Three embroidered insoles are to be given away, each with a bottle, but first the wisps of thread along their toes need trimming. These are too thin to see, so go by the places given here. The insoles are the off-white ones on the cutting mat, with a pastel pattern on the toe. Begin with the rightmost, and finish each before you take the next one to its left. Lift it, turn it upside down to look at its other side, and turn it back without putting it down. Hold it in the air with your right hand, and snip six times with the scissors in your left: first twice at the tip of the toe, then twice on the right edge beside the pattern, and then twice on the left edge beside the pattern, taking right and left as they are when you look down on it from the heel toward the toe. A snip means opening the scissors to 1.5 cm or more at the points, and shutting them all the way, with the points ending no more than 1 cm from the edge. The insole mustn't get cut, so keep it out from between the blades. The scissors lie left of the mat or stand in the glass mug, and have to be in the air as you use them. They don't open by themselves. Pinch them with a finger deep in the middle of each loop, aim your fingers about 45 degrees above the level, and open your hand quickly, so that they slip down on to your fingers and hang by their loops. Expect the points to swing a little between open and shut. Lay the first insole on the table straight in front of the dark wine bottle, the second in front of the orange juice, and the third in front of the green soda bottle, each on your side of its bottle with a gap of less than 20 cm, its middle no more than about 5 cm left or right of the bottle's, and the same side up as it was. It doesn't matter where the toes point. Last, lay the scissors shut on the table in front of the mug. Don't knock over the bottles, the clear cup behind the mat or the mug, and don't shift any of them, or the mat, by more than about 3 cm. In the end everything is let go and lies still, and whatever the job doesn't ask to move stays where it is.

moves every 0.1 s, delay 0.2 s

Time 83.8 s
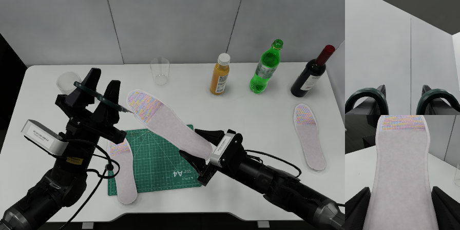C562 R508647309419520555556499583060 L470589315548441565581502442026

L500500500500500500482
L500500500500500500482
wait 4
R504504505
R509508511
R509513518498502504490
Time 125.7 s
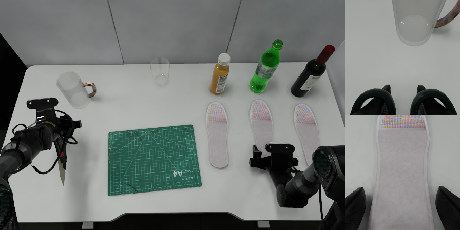C562 R577709327501555584600497501071 L409690342495584553599498512026

R500486496 L494527506496498499490
R500477495500499499506 L495526508498499499490
R501467494500500499506 L497526511
R501463493 L497527512499500500490
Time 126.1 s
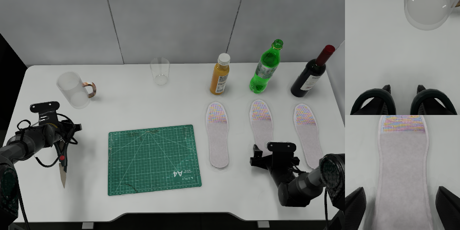C562 R576705326500556583600498501074 L407700343495588548599498514026

R501468493 L497524509
R500474493 L498520508
R499484495 L499517506
R499491498 L499515506
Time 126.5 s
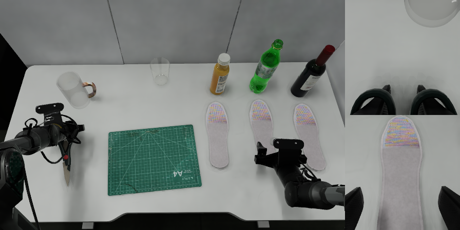C562 R577694324501556583600498501076 L407708346495588546599498514026

R499495501 L499511504
R499495502 L500508502
R499495503 L500506502
R499495503 L500505502
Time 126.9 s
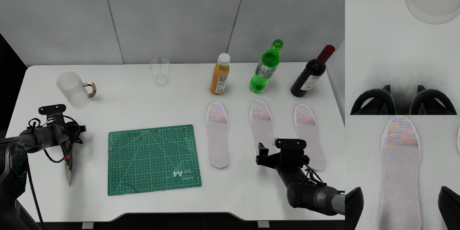C562 R577693323501558582600498501076 L406711347495589546599498514026

R499496502 L499504502500500500514
R499497501 L499504502500500500505
L500504501
L500502501
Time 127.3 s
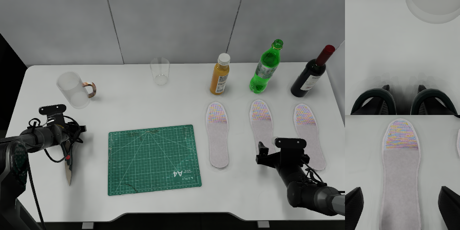C562 R577692323501556583600497501076 L406712347495589546599498514034

L501503499
L501503498
L501503497
L500502498
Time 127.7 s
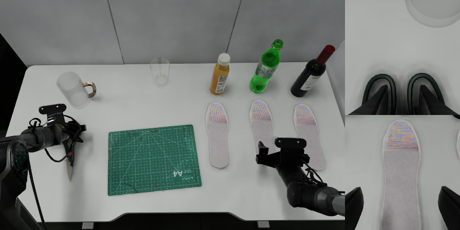C562 R577692323501556583600497501076 L406712348495588547599498514031

L500502498
L500502498
L501501498
L501501498
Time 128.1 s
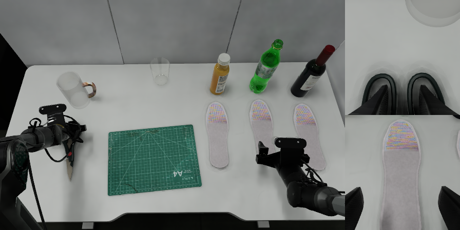C562 R577692323501556583600497501076 L406712348495588547599498514031

L500502498499500499470
L500501498499500499470
L500502498499500500478
L501502498499500500478
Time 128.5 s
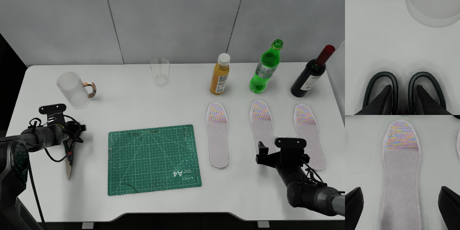C562 R577692323501556583600497501076 L406712348495588547599498514023

L501501498499500500478
L500501498499499500514
L500501498499499499508
L500501498499500500506
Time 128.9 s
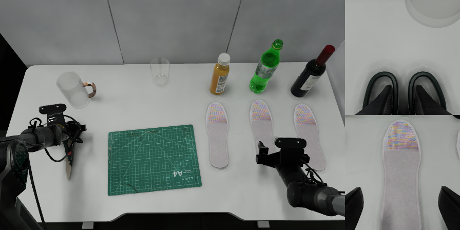C562 R577692323501556583600497501076 L406712348495588547599498514024

hold
hold
hold
L501497497
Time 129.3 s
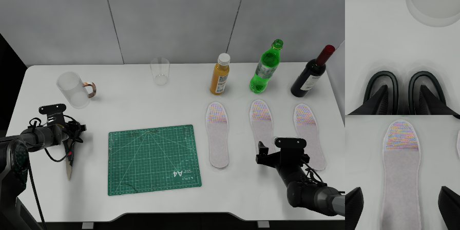C562 R577692323501556583600497501076 L406712348495588547599498514031

L502492494
L502486491
L502480489
L502469492
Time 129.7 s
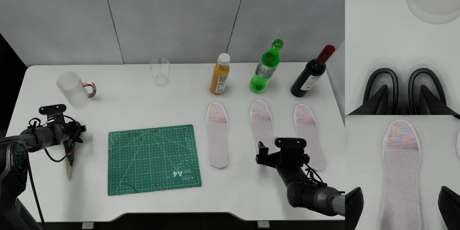C562 R577692323501556583600497501076 L406712346495590544599498514031

L501461495504500501500
L501459497504500501500
L500462497504500501500
L500467498503500501500
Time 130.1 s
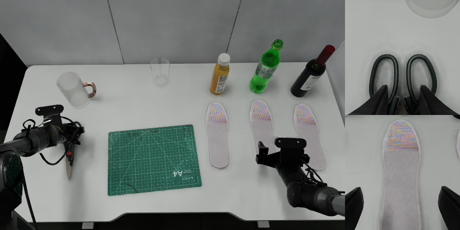C562 R577692323501556583600497501076 L407705342496590544599498514031

L500472499503500501500
L500475500503500501500
L499478503504500501500
L498480505505500501500
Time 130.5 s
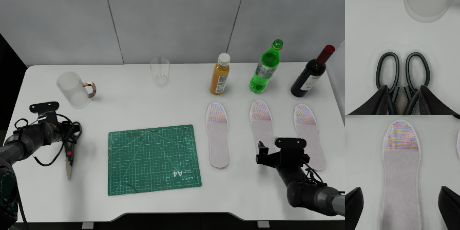C562 R577692323501556583600497501076 L408697340496590543599497514031

L498480506505500502500
L498479506505500502500
L498479506505500501500
L498478507505500501500
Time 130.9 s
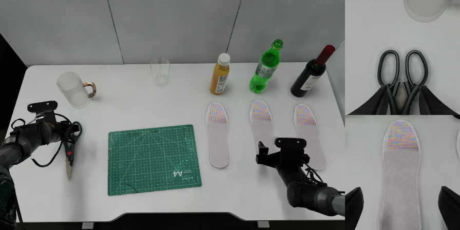C562 R577692323501556583600497501076 L408694338496591542599498515031

L498481508505501502500
L498483509505500502500
L497486509505500502500
L497486509506500502500
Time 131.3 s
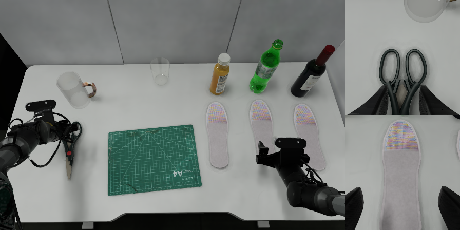C562 R577692323501556583600497501076 L408692338496591542599497515031

L497486509506500501500
L497486509506501501500
L498489508505501501500
L498492507504500501500
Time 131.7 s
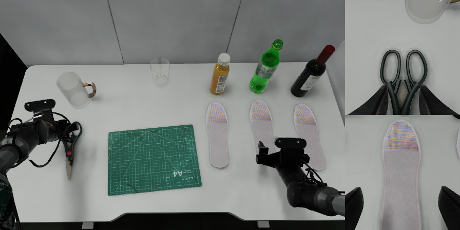C562 R577692323501556583600497501076 L408690339496590543599498515031

L498496504
L499498502
hold
hold
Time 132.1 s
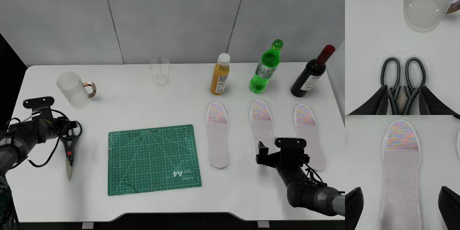C562 R577692323501556583600497501076 L408689340495589546599498514031

hold
hold
hold
hold
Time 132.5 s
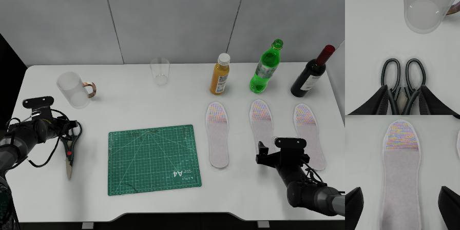C562 R577692323501556583600497501076 L408688340495588546599498514031

hold
hold
hold
hold
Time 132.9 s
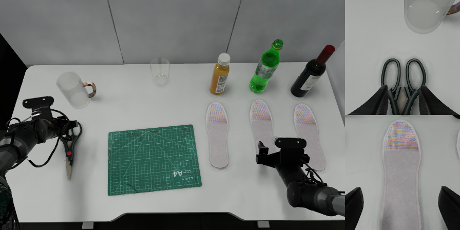C562 R577692323501556583600497501076 L408688340495588546599498514031

hold
hold
hold
hold
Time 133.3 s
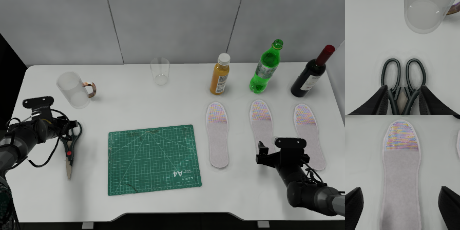C562 R577692323501556583600497501076 L408688340495588546599498514031

done
